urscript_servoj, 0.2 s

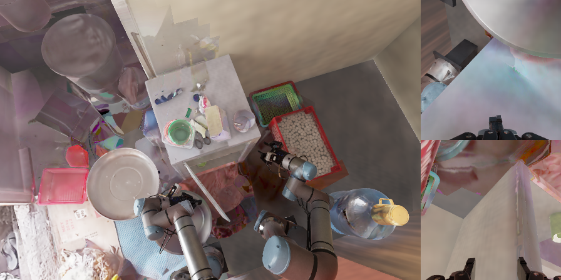R joints 47 -103 145 -152 -45 -71, 480 -233 371, 67 35 -66, -55 82 -12, 53. L joints 97 -95 127 -93 -144 88, 312 182 387, -19 -84 -51, 84 13 -52, 1. Camera 266 142 1705, 25 -9 -96, -31 -95 0
servoj([0.8158, -1.8009, 2.5264, -2.6498, -0.7826, -1.2391]) # right
rq_move(102) # right
servoj([1.6995, -1.6565, 2.2215, -1.6248, -2.5081, 1.5410]) # left
rq_move(252) # left

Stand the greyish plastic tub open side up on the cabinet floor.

servoj([0.7901, -1.8077, 2.4384, -2.4500, -0.7374, -1.3735]) # right
rq_move(116) # right
rq_move(253) # left
